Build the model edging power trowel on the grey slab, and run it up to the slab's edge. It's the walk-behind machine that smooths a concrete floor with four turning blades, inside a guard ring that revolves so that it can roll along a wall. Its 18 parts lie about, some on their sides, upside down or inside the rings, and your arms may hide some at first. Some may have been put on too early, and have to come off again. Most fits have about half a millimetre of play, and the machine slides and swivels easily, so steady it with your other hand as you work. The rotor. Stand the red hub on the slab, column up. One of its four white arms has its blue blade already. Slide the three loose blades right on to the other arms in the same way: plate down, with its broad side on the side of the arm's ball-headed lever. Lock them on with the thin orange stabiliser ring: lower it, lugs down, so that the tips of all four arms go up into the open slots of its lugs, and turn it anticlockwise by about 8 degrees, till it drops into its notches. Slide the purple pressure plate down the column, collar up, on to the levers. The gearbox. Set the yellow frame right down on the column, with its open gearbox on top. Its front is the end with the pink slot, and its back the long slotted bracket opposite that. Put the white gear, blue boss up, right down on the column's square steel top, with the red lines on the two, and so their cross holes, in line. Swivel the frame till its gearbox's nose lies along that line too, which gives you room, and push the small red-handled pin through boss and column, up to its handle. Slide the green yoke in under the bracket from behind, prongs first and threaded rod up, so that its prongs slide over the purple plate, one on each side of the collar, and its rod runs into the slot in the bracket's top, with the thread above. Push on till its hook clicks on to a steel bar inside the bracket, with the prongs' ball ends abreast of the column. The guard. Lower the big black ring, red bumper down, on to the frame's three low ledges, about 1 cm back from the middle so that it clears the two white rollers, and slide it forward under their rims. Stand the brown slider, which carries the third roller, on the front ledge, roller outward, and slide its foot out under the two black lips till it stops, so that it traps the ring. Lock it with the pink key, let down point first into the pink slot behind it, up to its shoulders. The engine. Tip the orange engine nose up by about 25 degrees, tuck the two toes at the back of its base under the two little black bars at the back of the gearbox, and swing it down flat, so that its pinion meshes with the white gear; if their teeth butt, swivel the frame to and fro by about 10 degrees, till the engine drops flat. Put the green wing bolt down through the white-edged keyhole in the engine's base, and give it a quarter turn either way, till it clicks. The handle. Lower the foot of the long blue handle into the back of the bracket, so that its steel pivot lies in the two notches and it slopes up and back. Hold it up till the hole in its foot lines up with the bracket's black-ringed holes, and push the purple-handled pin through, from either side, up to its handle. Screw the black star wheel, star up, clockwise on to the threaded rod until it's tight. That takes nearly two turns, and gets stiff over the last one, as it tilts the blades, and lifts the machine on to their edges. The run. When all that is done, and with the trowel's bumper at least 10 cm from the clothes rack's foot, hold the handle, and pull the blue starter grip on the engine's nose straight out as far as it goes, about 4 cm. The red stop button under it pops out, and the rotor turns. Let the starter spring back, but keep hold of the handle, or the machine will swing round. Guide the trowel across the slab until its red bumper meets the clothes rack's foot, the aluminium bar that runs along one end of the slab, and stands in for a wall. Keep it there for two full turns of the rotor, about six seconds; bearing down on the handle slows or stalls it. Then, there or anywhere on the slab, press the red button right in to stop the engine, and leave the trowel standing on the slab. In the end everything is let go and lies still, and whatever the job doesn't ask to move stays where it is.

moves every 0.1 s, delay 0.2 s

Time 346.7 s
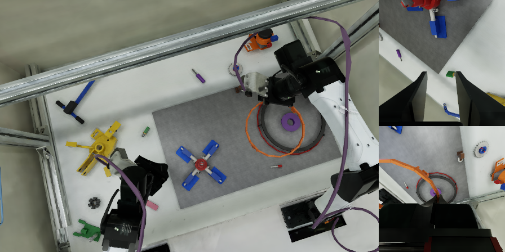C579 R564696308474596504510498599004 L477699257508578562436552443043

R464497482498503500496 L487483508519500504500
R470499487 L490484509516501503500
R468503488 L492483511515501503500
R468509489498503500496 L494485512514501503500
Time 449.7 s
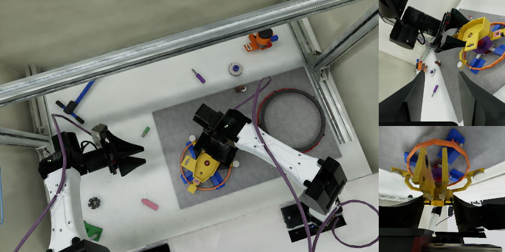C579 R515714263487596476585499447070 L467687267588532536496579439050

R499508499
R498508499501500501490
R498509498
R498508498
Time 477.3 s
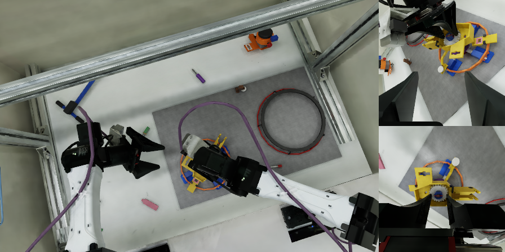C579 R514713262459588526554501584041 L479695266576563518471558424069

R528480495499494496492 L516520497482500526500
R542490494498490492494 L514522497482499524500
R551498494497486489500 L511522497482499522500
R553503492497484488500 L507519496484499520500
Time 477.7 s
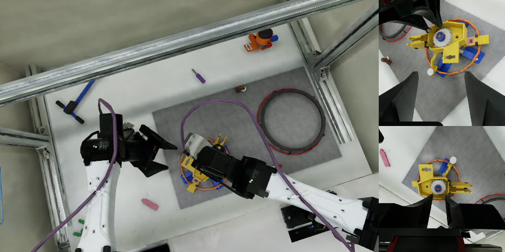C579 R517706262459588526553500585033 L486698266561579507456541420069

R553506490496483487500 L506516496486499519500
R553506490496482487500 L506515495487499518500
R554507490496481487500 L507514495487500518500
R555509490495481487500 L507513496488500517500
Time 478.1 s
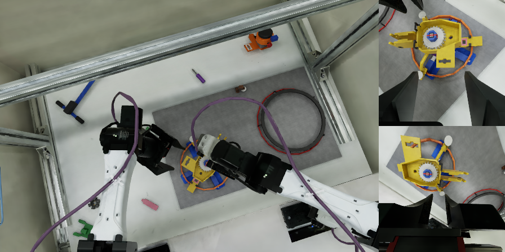C579 R530708262466592520544496590033 L491702265548588495450523416069

R555510489495480488500 L505512496489500516500
R554511489495480488500 L503511494490500514500
R540506489496484491500 L499508495493499512500
R539506489496484491500 L497506496495499509500
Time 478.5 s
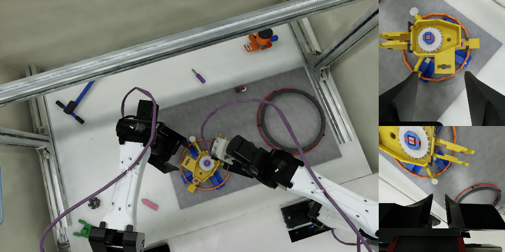C579 R545713262475596514531494595033 L494705265538592487447509416069

R540508490495484491500 L496504497496499507500
R548513489494483489500 L496503498497500506500
R540509490495486491500 L497503499498500505500
R539509489495485491500 L497504498498500505500
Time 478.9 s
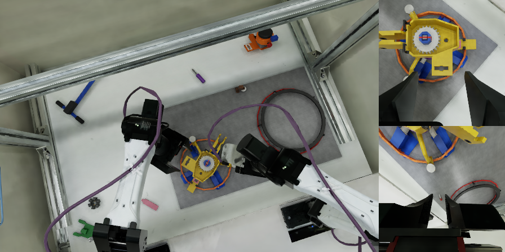C579 R556717262482598510519494598033 L495706264533593483447504415069

R537509490495485492500 L498504498498500504500
R539511490495486491500 L499503499499500503500
R535509491496487492500
R526505492497489494500
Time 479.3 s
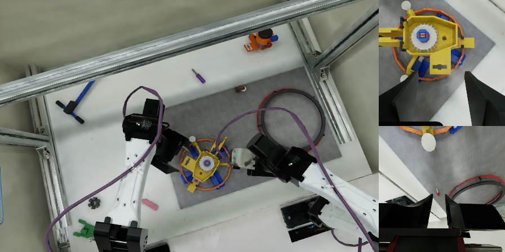C579 R566722261489599505508495600033 L494707264530594482447501415069

R522503492497491495500
R520502493497492495500
R519502493497493495500
R517501493497494496500
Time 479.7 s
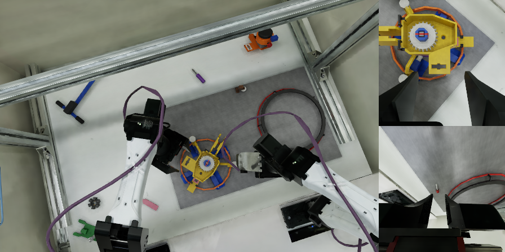C579 R573725261494600503499497600033 L494707264529594482447499415069

R516501494497495497500
R515500494498495497500
R515500494498495497500
R514500493498495497500
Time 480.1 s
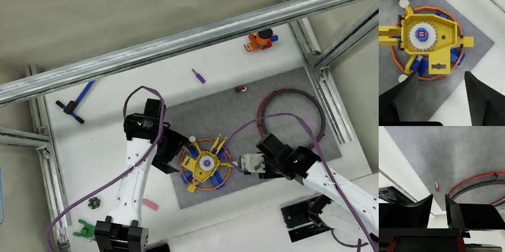C579 R576727261497600501496498600033 L494707264529594482447499415069

R511498494498496498500
R509497494498497498500
R506496494498497498500
R506496493498498499500
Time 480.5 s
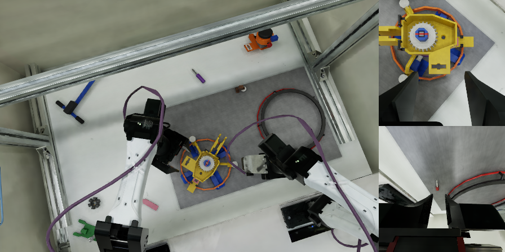C579 R578728261498600501493499600033 L494707264529594482447499415069

R506496493498498499500
R506496493497498499500
R506497493497499499500
R506498493497499498500
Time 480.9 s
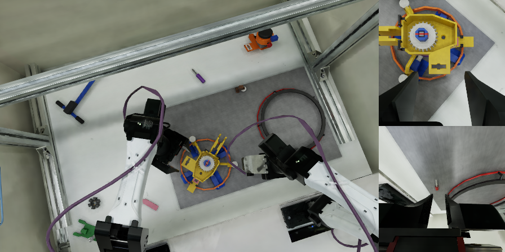C579 R579727261498600502492498600033 L494707264529594482447499415069

R504499494497500498500
R503499495
R501500497
hold
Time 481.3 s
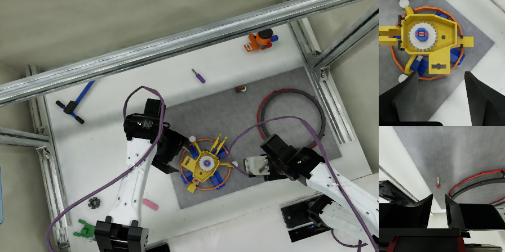C579 R580727260500600500491500600033 L494707264529594482447499415069

hold
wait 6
R498506501 L502505499
R497512501 L504510498
R497511501 L503510498
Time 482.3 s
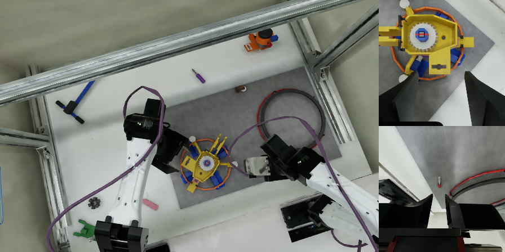C579 R581727259501600500491500600033 L494707264529594482447500415069

R497514501 L504513495
R496514501 L505511496
R496516501500499500500 L505512495
R496515500 L505510495
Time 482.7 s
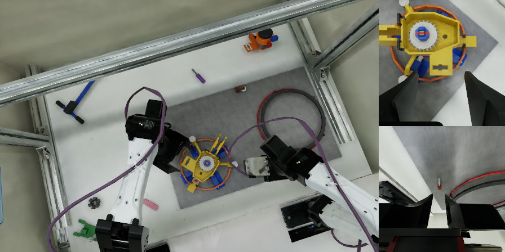C579 R581729259500600500491500600033 L495710264529594482447500415069

R495512501 L503507496
R496512502 L503507496
R496512502 L503507496
R497513501 L503507495
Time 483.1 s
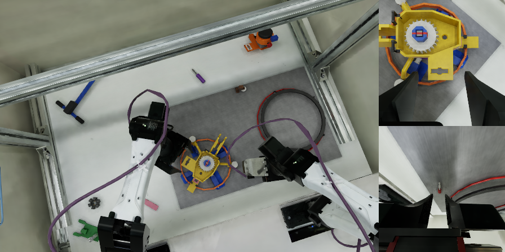C579 R580732259500600500490500600033 L496713263529594482447500415069

R497510501 L503504495
R498507501 L502501496
R498505501 L502499496
R498505500 L501499496
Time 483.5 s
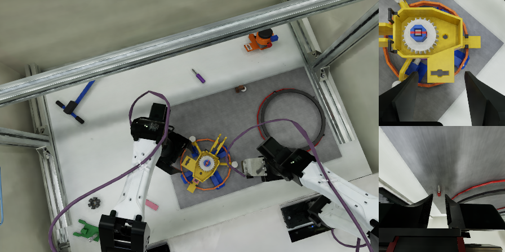C579 R580734259500600500490500600033 L496716263529594482447500415069

R499504500 L501498496
R499504499 L501497498
R499504499 L500496499
R499503499 L500498499
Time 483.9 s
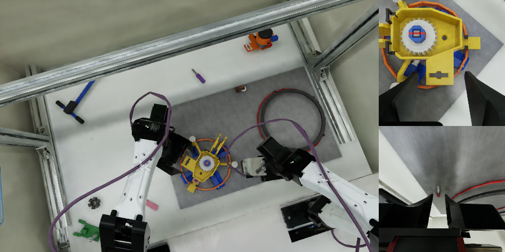C579 R580735259500600500490500600033 L496716262529594481447499415069

hold
hold
hold
hold
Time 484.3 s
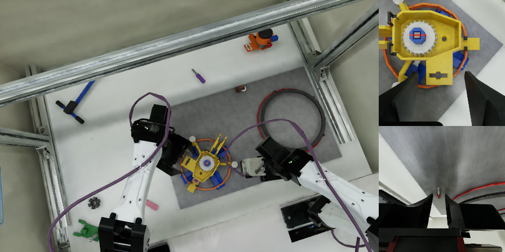C579 R579736259500600500490500600033 L496715262529594482447500415069

hold
R501500500500500500467 L500501500500500500460
R501500500500500500467 L500501500500500500460
R501500500500500500479 L500500500500500500460
R500499500500500500492 L499500500499500500464
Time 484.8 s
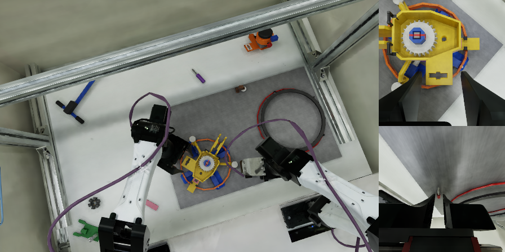C579 R579736259500600500490500600015 L496715262529594482447500415047

R500499500500500500492 L499500500499500500464
R500499500500500500492 L500500500499501500464
hold
hold
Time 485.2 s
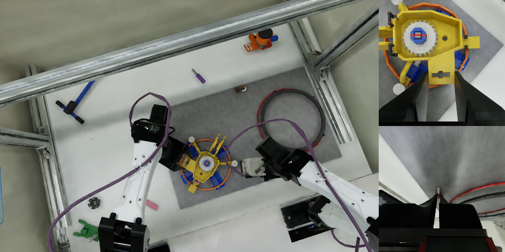C579 R579736259500600500490500600008 L497715262529594482448500415037

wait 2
R500496500
R500492500
R500487500
R500481500 L500502500
R494476503501505501492 L500502500
R488474504502508502492
